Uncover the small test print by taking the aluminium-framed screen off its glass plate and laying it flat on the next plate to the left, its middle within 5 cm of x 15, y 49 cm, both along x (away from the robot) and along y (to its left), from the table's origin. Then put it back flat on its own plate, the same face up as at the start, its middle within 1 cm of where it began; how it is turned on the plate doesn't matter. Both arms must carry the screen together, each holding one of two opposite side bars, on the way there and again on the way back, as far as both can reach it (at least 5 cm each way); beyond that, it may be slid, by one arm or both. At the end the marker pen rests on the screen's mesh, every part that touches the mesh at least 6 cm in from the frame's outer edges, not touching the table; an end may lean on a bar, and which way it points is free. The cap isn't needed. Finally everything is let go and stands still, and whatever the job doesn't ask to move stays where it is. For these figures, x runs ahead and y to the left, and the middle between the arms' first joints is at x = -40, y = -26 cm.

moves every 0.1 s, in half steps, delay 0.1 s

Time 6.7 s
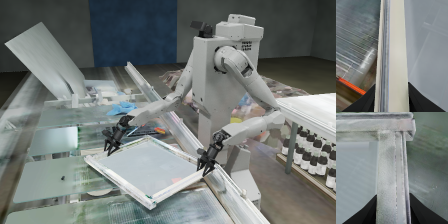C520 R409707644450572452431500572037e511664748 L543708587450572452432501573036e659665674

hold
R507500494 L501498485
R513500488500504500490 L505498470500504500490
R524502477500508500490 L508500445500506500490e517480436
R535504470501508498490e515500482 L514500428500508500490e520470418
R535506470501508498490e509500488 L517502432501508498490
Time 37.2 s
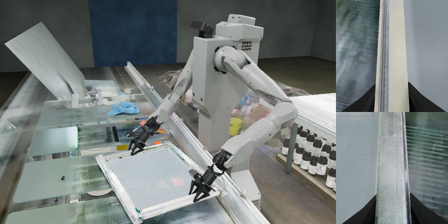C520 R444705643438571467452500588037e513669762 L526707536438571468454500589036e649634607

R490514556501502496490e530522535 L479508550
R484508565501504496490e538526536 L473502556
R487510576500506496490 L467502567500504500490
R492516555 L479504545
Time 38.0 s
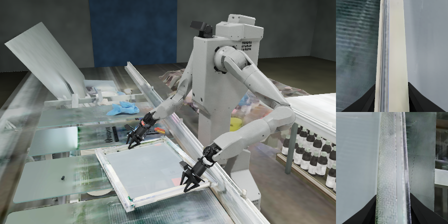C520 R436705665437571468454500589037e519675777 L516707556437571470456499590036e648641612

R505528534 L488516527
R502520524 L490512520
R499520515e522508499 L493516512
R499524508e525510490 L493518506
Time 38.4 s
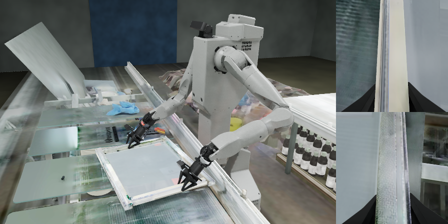C520 R436709669437571469455500589037e523676780 L515710559437572471457499590036e647643614

R504530508 L494520504
R509530505 L498522506
R504520506 L498514506
R503516503 L497510501
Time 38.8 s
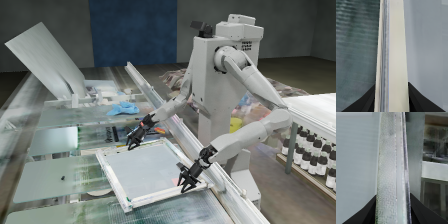C520 R436712669438572469455500589037e525677779 L515714560437572471457499590036e646644614

R503518503e519506490 L496510500
R503522503e524508488 L495516502
R507524505 L497516503
R507518503 L500510500
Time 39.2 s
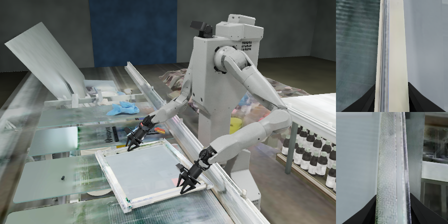C520 R436715670437571468455500589037e527678778 L514715560437572471457500591036e646645615

R506510502 L499506504
R505508504 L500506504
R505508504 L500506504
R505508504 L500506504
R506508502 L500506504
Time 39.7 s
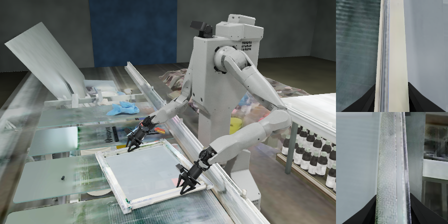C520 R436715670437571469455500590037e528678778 L514716560437571470457500590036e645645615

R504508501 L501504503
R504506501 L501504503
R504504501 L501504503
R504504501 L501504503
R504504501
R502504501
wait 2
R502502501501500498537 L502502501500500500537
R502502501501500498537 L502502501500502500537
R502502501500500500532 L502502501500502500533
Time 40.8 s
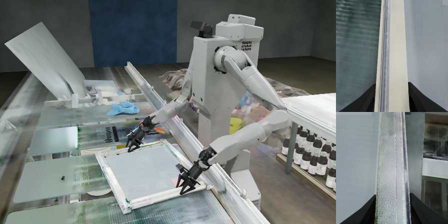C520 R436715670437572469456500590061e528678778 L514715559436570470457499590060e645646615

R501502498500500500512 L503504503501502498513
L502502505
hold
hold
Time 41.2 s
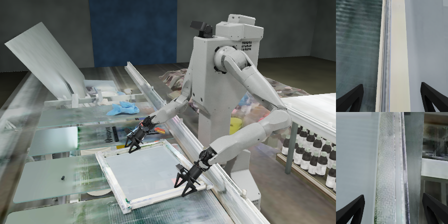C520 R436715670437572469456500590072e528678778 L514715559436570470457499590072e645645615

hold
R501486498 L500488500
R501474498 L500478500
R502446501 L501452498
R501428503 L502432501
R507436515498492499500e513506511 L516420491495500507500
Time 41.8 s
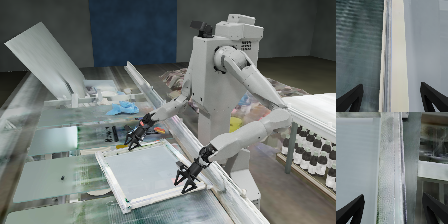C520 R436706671437572470456500590072e528678778 L514707558436571470457499590072e648643614

R508470514498492499500e515506512 L519450494495500507500
R513488528500492500500 L535454492495500509500
R531504559503474499483 L543452488494500515500
R538502593503458499483 L549442478493500519500
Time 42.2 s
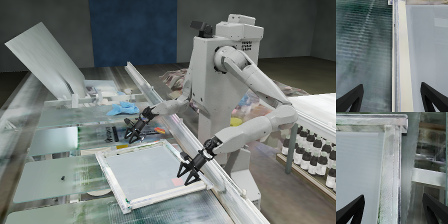C520 R439699673441571461447502585064e528678785 L519693554430563466457500590072e654639615

R537508629506448502492e436444724 L540470489496500511500
R545510653506438502500e420410760 L528490500498500506500e522512532
R562512671504426501500e412370787 L513500505e508522529
R575508694504414500500e408332809 L504498501
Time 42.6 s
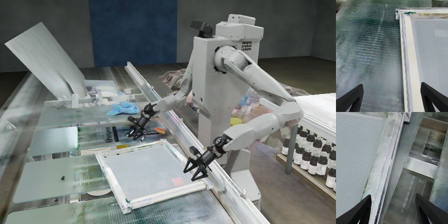C520 R443701684449571452433501574055e523674805 L525689552427558465457501590072e660637619

R580504720504404501500e412296822 L497498503
R589506747506394500500e420266829 L496496500
R599508757506392500500e435254817 L497496501
R606510766507388498500e447248803
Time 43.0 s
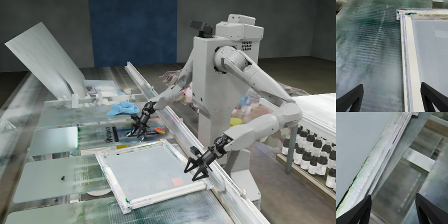C520 R445701693456569442421501561055e517666821 L525688552426558465457500590072e660639621

R601510755510396497500e460258773 Le498516512
R597508743510402497500e470272745 Le497518514
R589506719512416496500e477296709
R579504694512428496500e486324674
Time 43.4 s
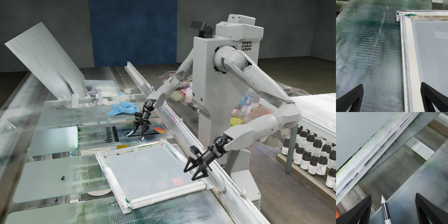C520 R451702707471568433408500540055e513652841 L524688552426557464457500590072e660641622

R567504664512442496500e491352640
R550502634510454497500e496382607
R535500601508468496500e497412576
R516500566507484498500e500444547
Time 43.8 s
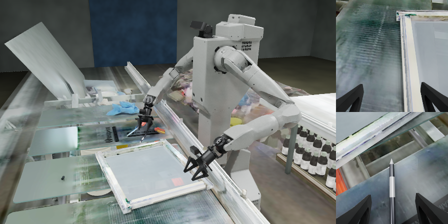C520 R458702722487570430402501520055e511640854 L524688552426557465457500590072e660641622

R496498528
hold
R504498495
hold
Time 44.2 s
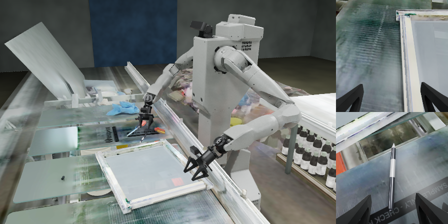C520 R459702728489572431401501516055e511634859 L524688552426558465457500590072e660641622

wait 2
R500506494
R500514487
R497530473500504500500
R494544464500508500500
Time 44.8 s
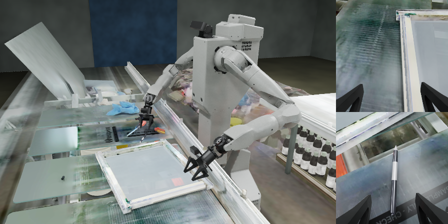C520 R459704725489571431401501516055e511637856 L524688552426558465457500590072e660641622

R495552456500508500500
R499552452
R496544460
R491534467
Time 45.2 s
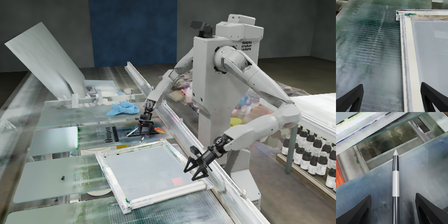C520 R459714717487571431402501519055e511645849 L524688552426558465457500590072e660641622

R489522477
R489516483
R495508492500502500460
R496506499500502500460
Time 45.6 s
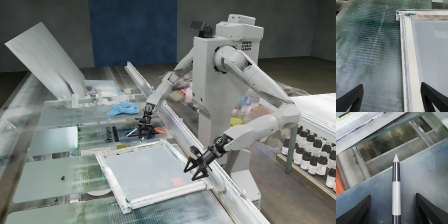C520 R457716713487571431402501520048e510648845 L524688552426558465457500590072e660641622

R499506502502502501460
R496506505502500501480
R499506504500500500491
R500506504500500500491
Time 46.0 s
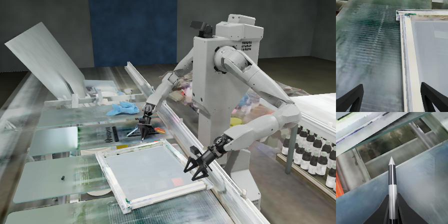C520 R457716713486571431402501520010e510648844 L524688552426558465457500590072e660641622

R500506504502500501491
R499492504
R499480502
R502454501
R497432501
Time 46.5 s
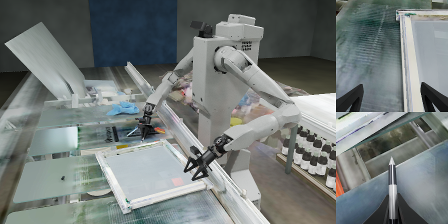C520 R458715713487572432402501520010e510648845 L525688552426558465457500590072e660641622

R492430499e501488513
R489444500e501492509
R500472500
R514500503
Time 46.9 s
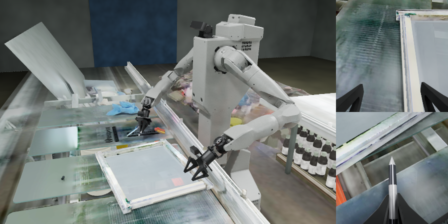C520 R455703712485571431402499521010e509646847 L525688552426558465457500590072e660641622

R507502503
R501498503
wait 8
R501500485
R503498474
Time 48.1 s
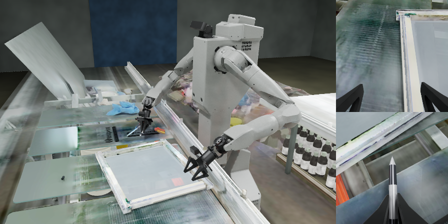C520 R456704713486572432402500520010e509646846 L525688552426558465457500590072e660641622

R506498443
R511496414
R512494381
R516492361
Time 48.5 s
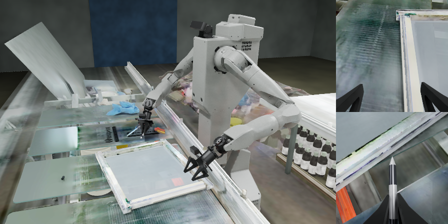C520 R459704700486572432402501520010e508652836 L525688552426558465457500590072e660641622

R516490348
R520490339e481552363
R520490332e481546352
R520488326e481538344
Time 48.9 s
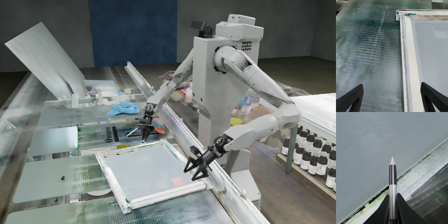C520 R462705676486572432402501520010e505661816 L525688552426558465457500590072e660641622

R520488320e484530336
R523488312e488520327
R524488315e492512328
R524486317e493502329
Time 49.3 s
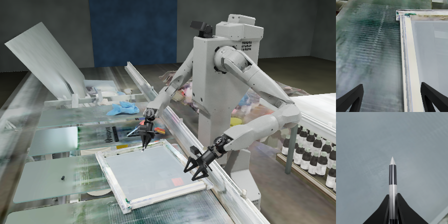C520 R464705655486572432402501521010e503665796 L525688552426558465457500590072e660641622

R523490342e495496353
R518492366e497490375
R513508409e500490415
R506524449
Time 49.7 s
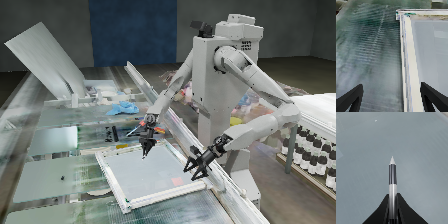C520 R468705628487572431402501520010e503665774 L525688552426558465457500590072e660641622

R495540485
R494552500
R501538498
R504526495
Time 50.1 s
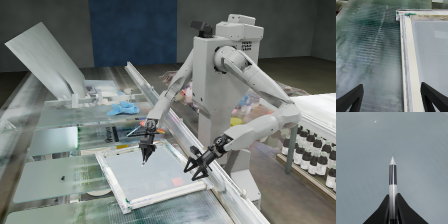C520 R467712628486572432402500521010e503665769 L525688552426558465457500590072e660641622

R505510493
R503500493e493494497
R502498494e492494499
hold
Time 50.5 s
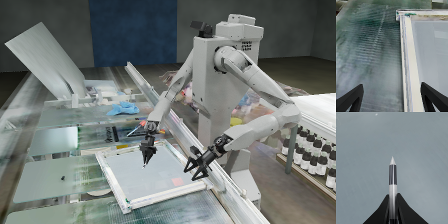C520 R469716627487571431402501520010e504665769 L525688552426558465457500590072e660641622

R494496498
R494496498
R494496498
R496498499
hold
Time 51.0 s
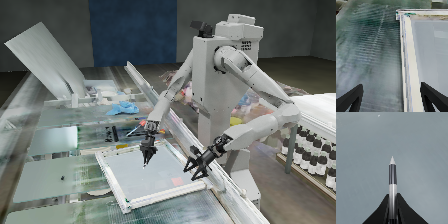C520 R468715627487571431402501520010e503665769 L525688552426558465457500590072e660641622

hold
hold
R500500500500500500526
R500500500500500500526
R500500500500500500521
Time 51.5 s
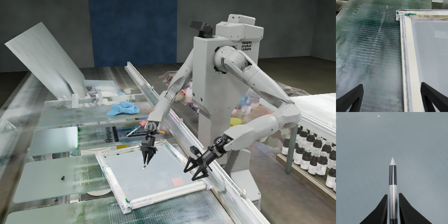C520 R468715627487571431402501520032e503665769 L525688552426558465457500590072e660641622

hold
hold
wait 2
R500486500
R500474500
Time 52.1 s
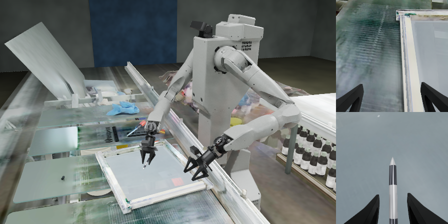C520 R468715627486571431402501520035e503665769 L525688552426558465457500590072e660641622

R498446506
R498424510
R493418547496512500538
R489426581493522502538
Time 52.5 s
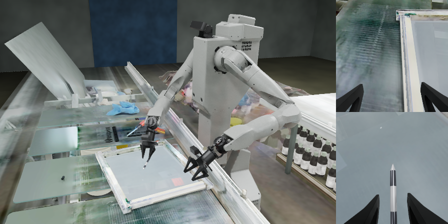C520 R468703628485571431402500522042e502665772 L525688552426558465457500590072e660641622

R498444614493528502524e532528608
R511470630496526499505e540526617
R510474617496522499500
R498466597496522500500
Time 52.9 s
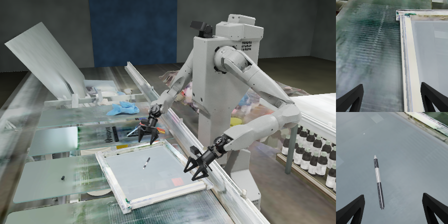C520 R465689652468566432409499542072e507668790 L525688552426558465457500590072e660641622

R509478563496512499500e510498559
R514488537496506499500e490488545
R504494518
R488492510
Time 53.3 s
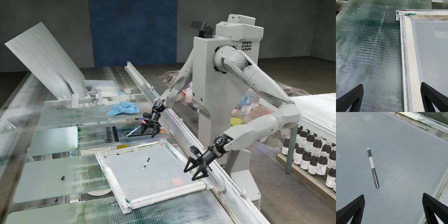C520 R466686661464565433412501548072e510669800 L525688552426558465457500590072e660641622

R497494501
hold
hold
hold
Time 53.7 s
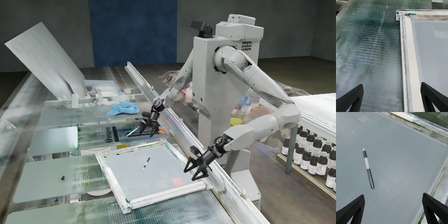C520 R465686661464565433412501548072e510669801 L525688552426558465457500590072e660641622

hold
hold
hold
hold
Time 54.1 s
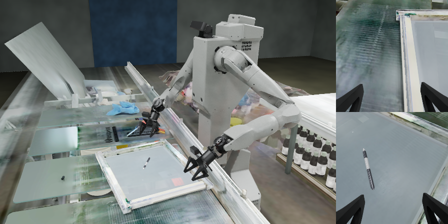C520 R465685661464565433412501548072e510669801 L525688552426558465457500590072e660641622

hold
hold
hold
hold
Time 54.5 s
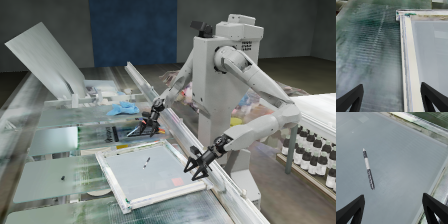C520 R465685661464565433412501548072e510669801 L525688552426558465457500590072e660641622

hold
hold
hold
hold
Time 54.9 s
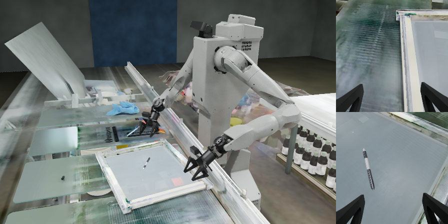C520 R465685661464565433412501548072e510669801 L525688552426558465457500590072e660641622

done
